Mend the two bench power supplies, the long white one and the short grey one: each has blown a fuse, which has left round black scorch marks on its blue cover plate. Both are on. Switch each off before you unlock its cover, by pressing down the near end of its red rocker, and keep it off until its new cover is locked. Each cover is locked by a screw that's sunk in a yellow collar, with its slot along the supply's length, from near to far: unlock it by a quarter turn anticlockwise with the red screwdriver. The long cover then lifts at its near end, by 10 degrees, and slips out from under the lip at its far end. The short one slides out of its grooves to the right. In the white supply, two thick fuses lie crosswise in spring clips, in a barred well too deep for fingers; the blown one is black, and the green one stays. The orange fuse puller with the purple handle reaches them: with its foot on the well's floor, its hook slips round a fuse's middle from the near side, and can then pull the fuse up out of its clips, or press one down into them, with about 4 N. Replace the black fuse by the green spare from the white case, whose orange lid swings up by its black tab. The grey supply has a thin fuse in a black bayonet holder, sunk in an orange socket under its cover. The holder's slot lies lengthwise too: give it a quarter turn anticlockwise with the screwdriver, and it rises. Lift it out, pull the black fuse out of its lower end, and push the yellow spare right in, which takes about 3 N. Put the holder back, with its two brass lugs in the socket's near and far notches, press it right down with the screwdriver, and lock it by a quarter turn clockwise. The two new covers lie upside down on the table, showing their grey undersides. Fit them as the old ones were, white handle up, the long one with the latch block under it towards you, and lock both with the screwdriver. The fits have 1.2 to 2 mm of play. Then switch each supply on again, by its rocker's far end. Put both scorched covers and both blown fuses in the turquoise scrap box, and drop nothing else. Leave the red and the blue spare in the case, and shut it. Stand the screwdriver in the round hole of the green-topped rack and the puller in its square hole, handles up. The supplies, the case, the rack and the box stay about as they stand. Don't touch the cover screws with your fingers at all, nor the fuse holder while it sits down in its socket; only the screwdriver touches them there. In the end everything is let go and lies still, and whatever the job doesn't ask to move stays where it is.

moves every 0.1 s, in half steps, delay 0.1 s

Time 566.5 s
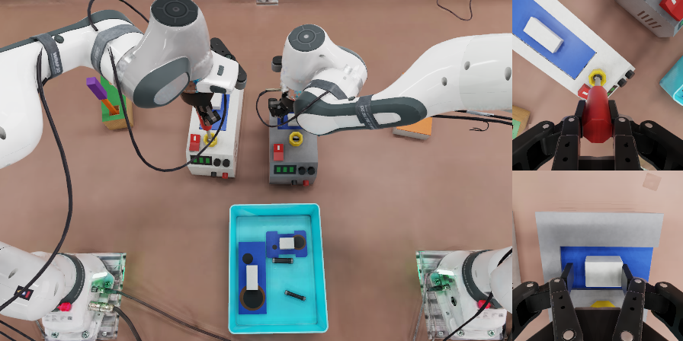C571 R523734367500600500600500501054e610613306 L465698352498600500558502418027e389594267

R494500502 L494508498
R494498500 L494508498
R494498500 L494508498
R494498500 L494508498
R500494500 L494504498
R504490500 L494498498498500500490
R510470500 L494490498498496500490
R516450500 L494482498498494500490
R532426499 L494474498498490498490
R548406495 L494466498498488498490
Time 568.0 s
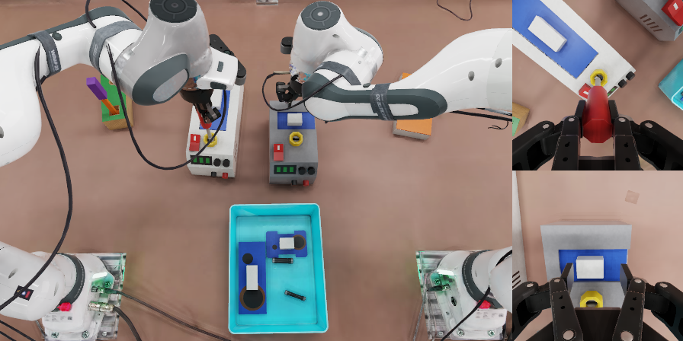C571 R530719372500600502600500499054e615606299 L465696353498600500561502421027e389594266

R607466465494498500500 L504432490498486498490
R609464463494496500500 L514436488498478498490
R617458463494496500500 L522436487498472498490
R603466465 L520446485496478498490
R607464465 L528456485496476498490
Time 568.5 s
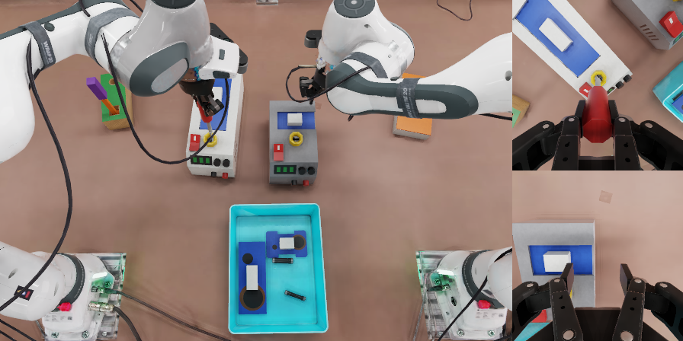C571 R544713372500600502600500500054e621601291 L467689353498600501569502428027e389594266

R609464463 L532464487496472498490
R617460463 L540470487496466498490
R601466465 L534476489496474498490
R603466465 L536478493496472500490
R605466465 L538478495496470500490
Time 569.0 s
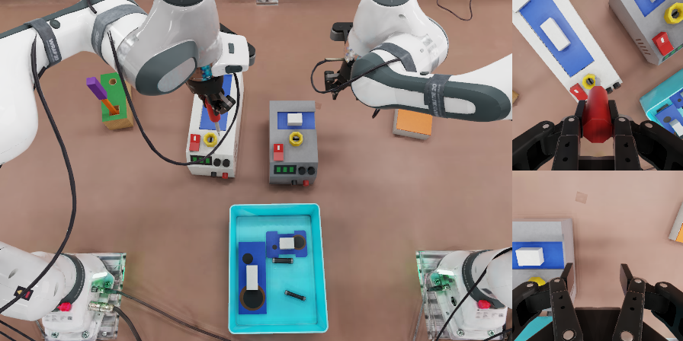C571 R557708372501600501600499500054e625597283 L472687352500600502579501439027e390594267

R615464463 L542476497496466500490
R597470465 L534476499496474500490
R599468465 L534476499496474502490
R601466463 L534474499496472502490
R609464461 L538474499498468502490
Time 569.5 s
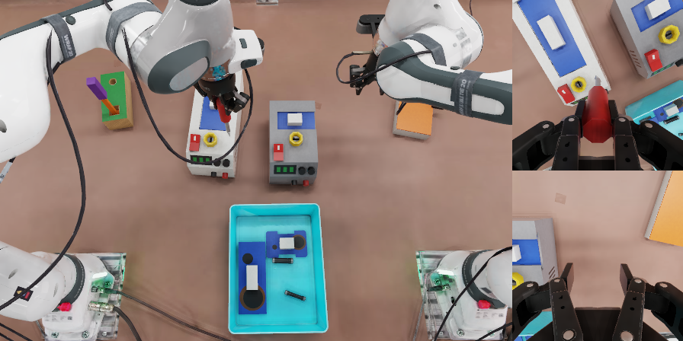C571 R572702372502600501600498500054e629595274 L479687352500600501589500455027e392595271

R591470463 L532474497498474502490
R587472463496500506500 L540474497498468500490
R581474460496498506500 L548474497496460500490
R565482460496498506500 L558472500496452500490
R547490461496498506500 L566472500496448500490
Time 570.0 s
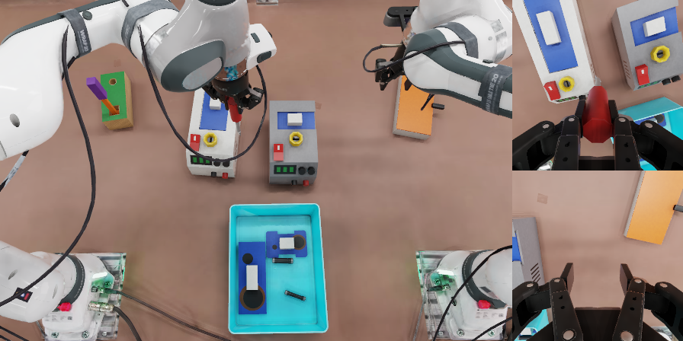C571 R585696371502600501600498500054e632594267 L487686352501600502597499476027e395597275

R531496463496498506500 L570474500496446500490
R521502463496498506500 L570474500496446500490
R519502465496498506500 L568474500496446500490
R519502465496498506500 L566472502496446500490
R519498471 L566472502496446500490
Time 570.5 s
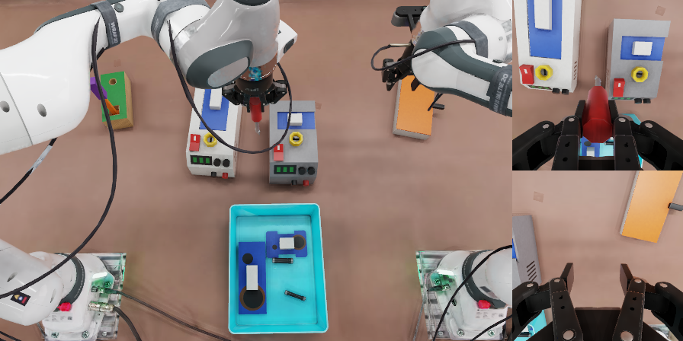C571 R587696369501600500600499500054e633594264 L499685351502600503599498511027e400600282

R517496478 L566470502496446500490
R508494486 L566470502496444500490
R500496494 L566472504496444500490
L566472504496446500490
R494502504 L564472506496446500490
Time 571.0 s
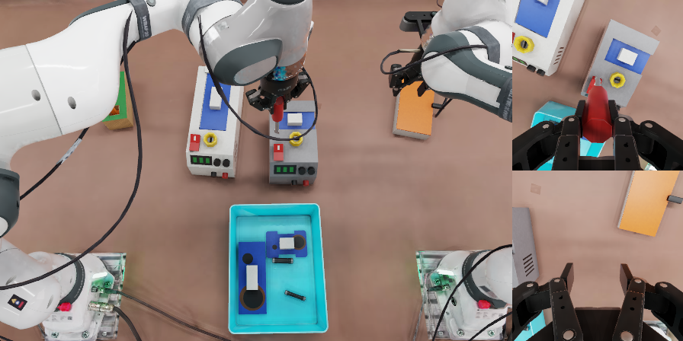C571 R589695366499600500600501501054e633593260 L512685351503600503590496544027e407605288

R496504506 L564480506496446500490
R498504506 L562488506496446500490
R498504506 L544488505496460502490
R498504506 L528500505498474502490
R496504506 L514504504498486502490
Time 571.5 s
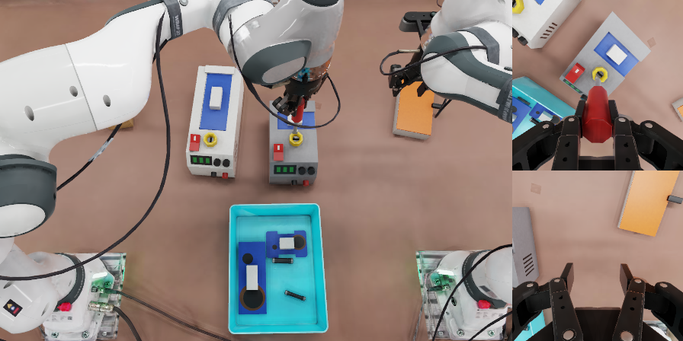C571 R589695366500600500600500501054e633593259 L522687351503600503574496568027e414611292

R496504506 L504506504498490502490
R496504506 L502502504500492500490
R496502506 L504498504500492500490
R496502506 L504490504
R496500506 L502490502
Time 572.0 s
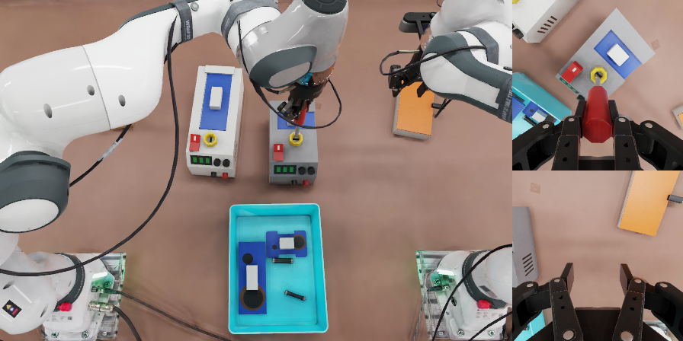C571 R589696366500600499600500501054e633593260 L523692352501600501571498570027e417613294

R496498506 L502492502
R496498506 L502494502
R498498504 L500496502
L498494502
L498488500
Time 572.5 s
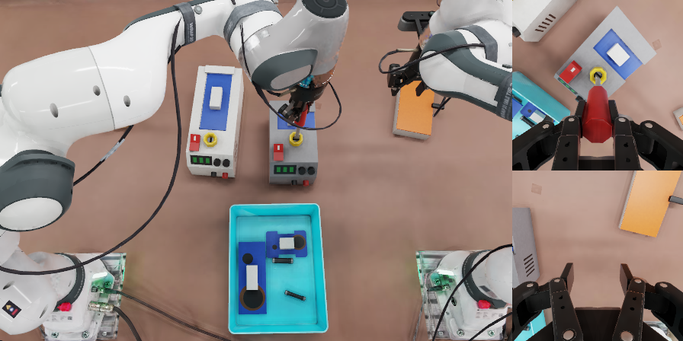C571 R589696367499600499600501501054e633593261 L524694352502600501571498571027e417614294

L496484500
L496480500
L496480500
L496480500
L496480500
L496480500
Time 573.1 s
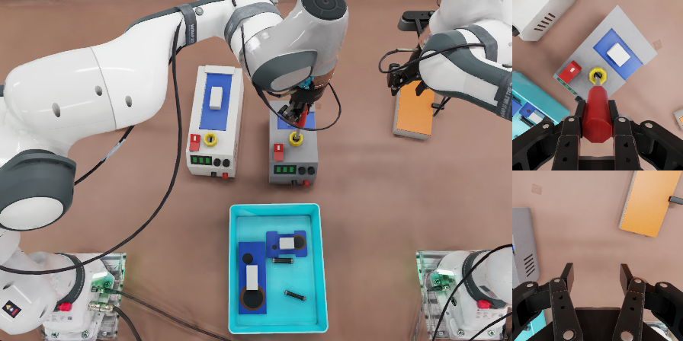C571 R589696367499600499600501501054e633593261 L524694352502600501570498571027e417614294

L496482500
L494488500
L494494498
L494500498
L496504496
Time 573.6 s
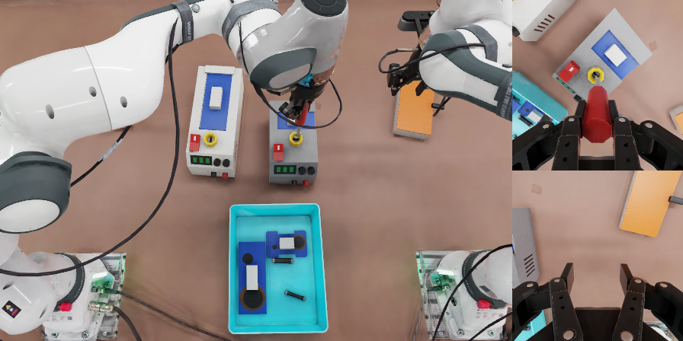C571 R589696367499600499600501501054e633593261 L524692352502600503570497572027e417613294

L496504498
L498504498
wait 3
L502504500
L502506500
L502510500
L504512500
L504516500
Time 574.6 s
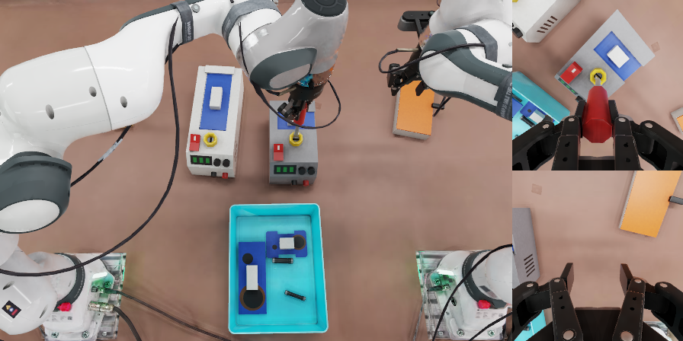C571 R589696367499600499600501501054e633593261 L523692352501600502570498572027e417613294

L504518500
L506520502
L506520502
L508520502
L508518502
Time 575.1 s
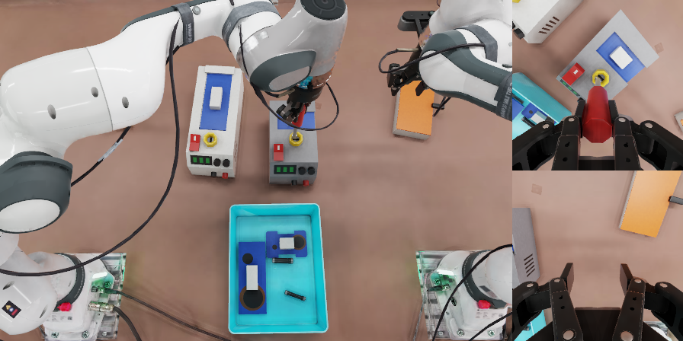C571 R589696367499600499600501501054e633593261 L522694352500600502570499572027e417613294

L508518502
L508516502
L506514504
L506514504
L506514504
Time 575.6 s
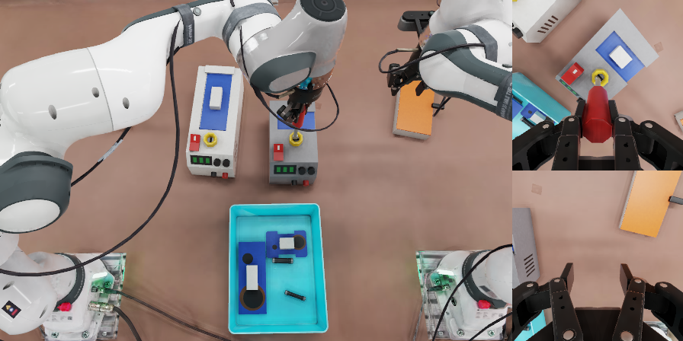C571 R589696367499600499600501501054e633593261 L522694352501600502570498572027e417613294

L506512502
L504510502
L504502502
L504496500
L504494500
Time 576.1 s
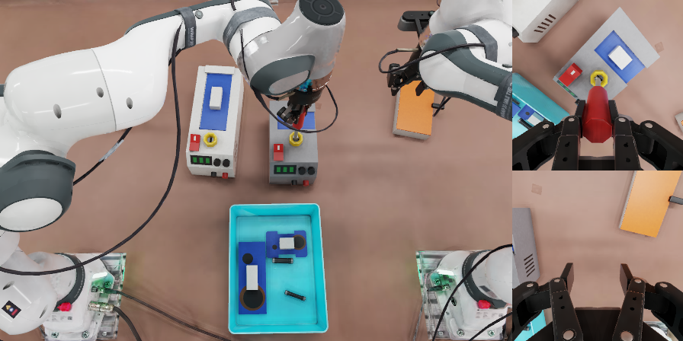C571 R589696367499600499600501501054e633593261 L523697352501600502570498572027e417613294

L504494500
L502494498
L502494498
L502494498
L500494498
L500494500
L500496500
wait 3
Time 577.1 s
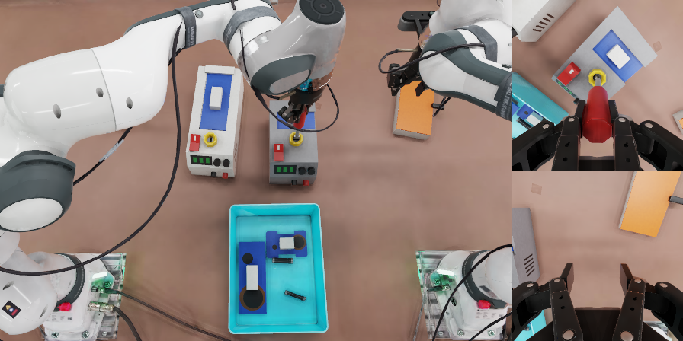C571 R589696367499600499600501501054e633593261 L523696352502600502570497572027e417613294

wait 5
L498506498
L498512498
L498518498
L498520498
L498524498
L498526500
L500526500
L500526500
L500524502
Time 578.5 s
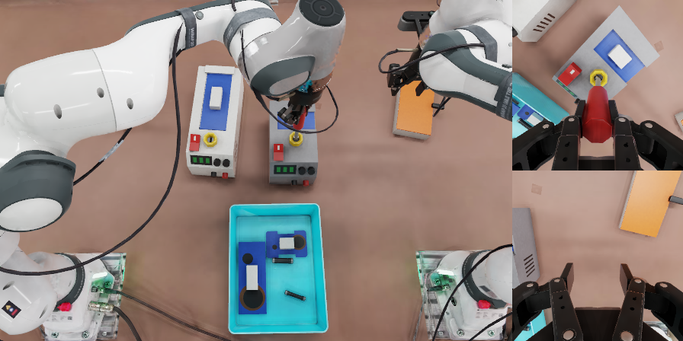C571 R589696367499600499600501501054e633593261 L523697352501600502570498571027e417613294

L500520502
L500518502
L502516502
L502516502
L502516502
L502512502502516500490
L502508502502530500490
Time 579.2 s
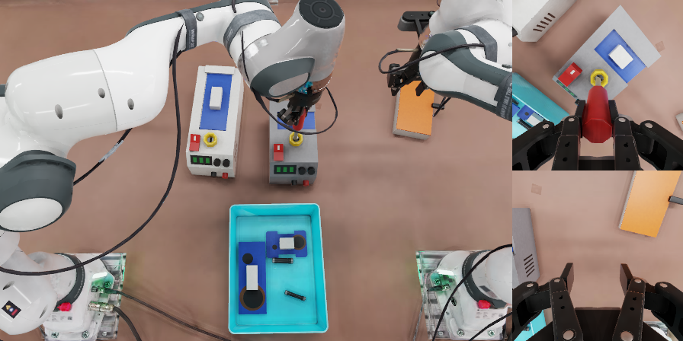C571 R589696367499600500600501501054e633593261 L523698352501600502570498571027e417613294

L502508502502544500490
L502510502502552500490
L502510502502554500490
L502508502502554500490
L502508502502554500490
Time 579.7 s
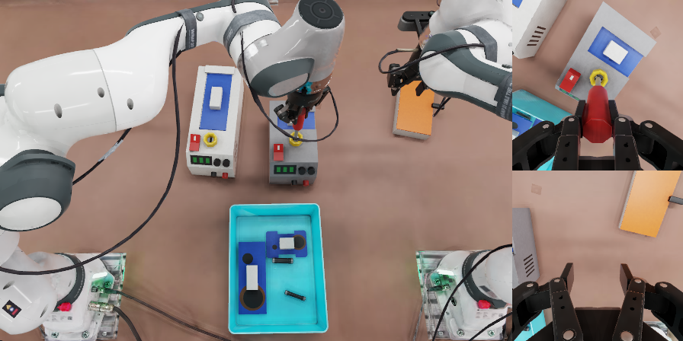C571 R589696367499600500600501501054e633593261 L523698352502600502587498549027e417613294

L502508502502556500490
L502508502502556500490
L502508502502556500490
L502508502502556500490
L502508502502556502490
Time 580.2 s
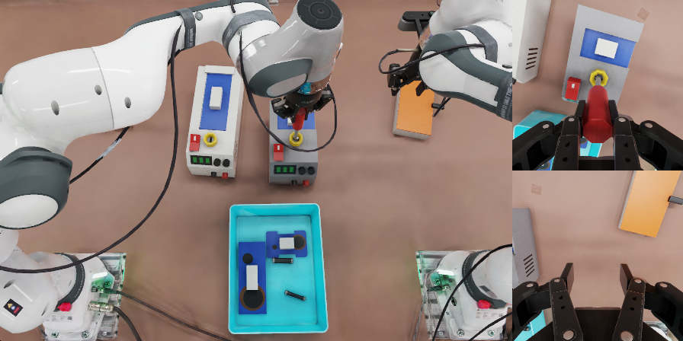C571 R589696367499600500600501501054e633593261 L523698352502600502598498519027e416613295

L504508502504554502490
L504508500502554502490
L504508502502554500490
L502508502502556500490
L502508502502556500490
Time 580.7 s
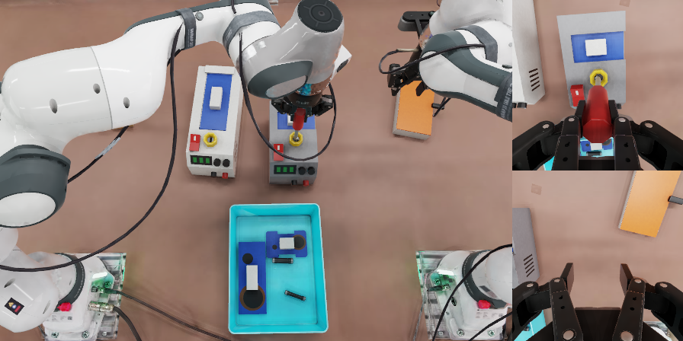C571 R589696367499600500600501501054e633593261 L523698352502600503599498487027e415613296

L504508502502556500490
L504508502502554500490
L504508502502554500490
L504508500502556502490
L504508500502556502490
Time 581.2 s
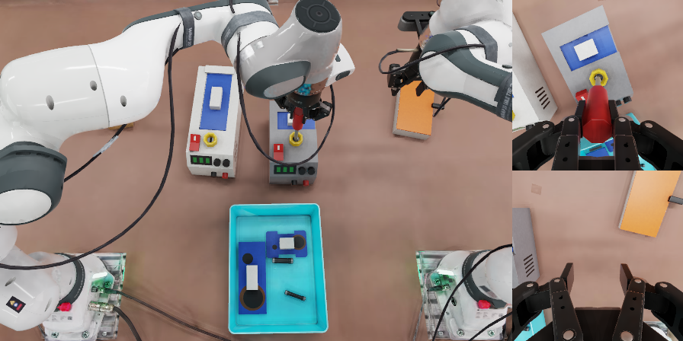C571 R589696367499600500600501501054e633593261 L523698352502600503590499456027e414613296

L504508500502556502490
L504508502502554500490
L504510502500554500490
L504510502500554500490
L504510500500540500490
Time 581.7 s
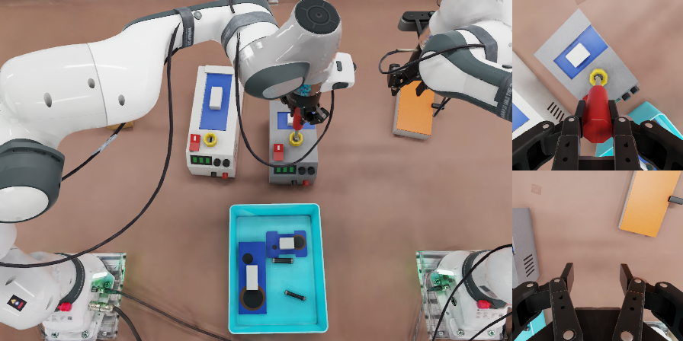C571 R589696367499600500600501501054e633593261 L523698352503600503574500432027e414613297

L504510500500526500490
L504510500500516500490
L504510500500510500490
L504510500500508500490
L504510500500508500490
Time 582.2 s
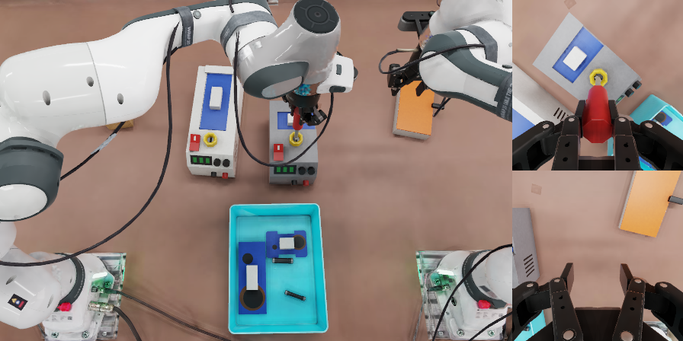C571 R589696367499600500600501501054e633593261 L523698352503600503565501424027e413613297

L504510500500506500490
L504510500
L504510500
L504510500
L504504500
L504500500498500500490
L504492500498496500490
L504482500498492500490
L504474500498490500490
L504464500498486502490
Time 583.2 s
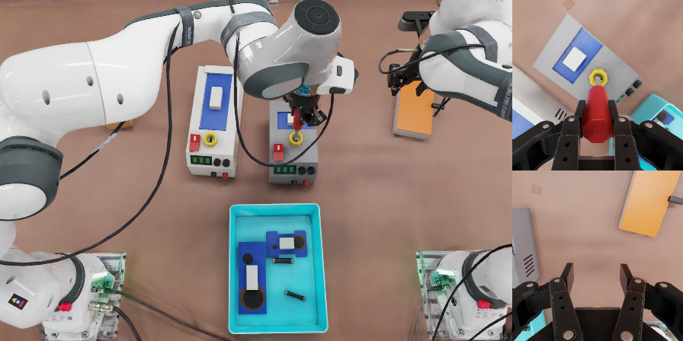C571 R589696367499600500600501501054e633593261 L523698352503600504564501423027e413613297

L504446500498486502490
L504426500498488502490
R480502501500506500500 L482416509498484502490
R462504501500512502500 L459412517498480500490
R456504501500512502500 L452424515498480500490
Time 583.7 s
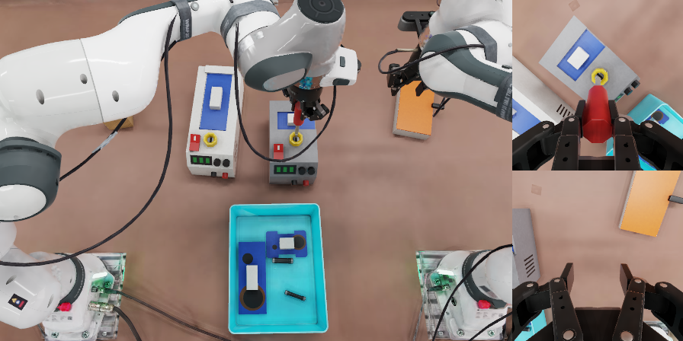C571 R587696367499600500600501498054e633594261 L522691354502600504568501427027e413612297

R436508504498518504492 L431432518496476500490
R418510508496522508492 L413438517496474502490
R402514511496526510493 L399444519496470502490
R414514513494520510500 L414454509498474502490
R406516515492522512495 L410454509498474502490
